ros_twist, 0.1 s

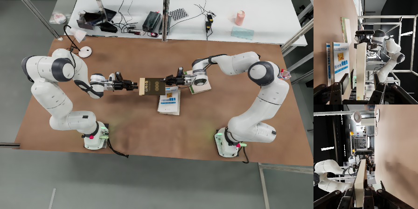R 393 7 185, -8 100 0, 0 0 -100, 16. L 340 205 182, 2 -100 0, 0 0 100, 56. Camera -179 16 1190, 34 2 -94, 5 -100 0

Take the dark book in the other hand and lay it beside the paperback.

right_twist: {linear: {x: 0.000, y: 0.000, z: 0.000}, angular: {x: 0.00, y: 0.00, z: 0.00}}
right_gripper: {position: 0.000}
left_twist: {linear: {x: 0.001, y: -0.040, z: -0.006}, angular: {x: 0.00, y: 0.00, z: 0.00}}
left_gripper: {position: 0.055}
